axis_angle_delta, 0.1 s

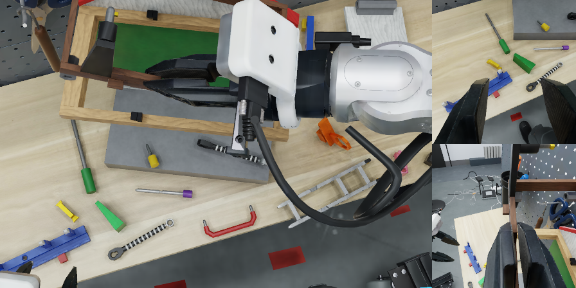R 288 61 369, 34 92 -21, 94 -34 3, 5. L 191 229 137, 74 -28 -62, -35 -94 0, 45. Camera 116 59 791, 26 -6 -96, -24 -97 0

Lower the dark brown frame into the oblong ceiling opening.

right position: 1.0 0.9 -1.5; rotation: -0.87 0.50 0.00 11.6; gripper: 0.0
left gripper: 4.5
